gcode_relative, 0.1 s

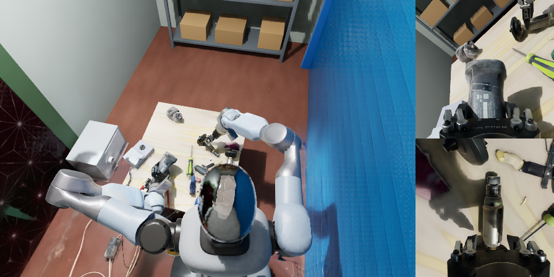R 614 82 32, 7 45 -89, -70 66 27, 53. L 428 310 95, 88 5 -48, -31 -69 -65, 63. Camera -171 25 1275, 55 4 -83, 3 -100 -2

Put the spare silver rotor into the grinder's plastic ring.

T1 G91 G1 X0.9 Y1.4 Z-1.6 A0.0 B0.0 C0.0 S53.6
T2 G91 G1 X0.0 Y0.0 Z0.0 A0.0 B0.0 C0.0 S22.5
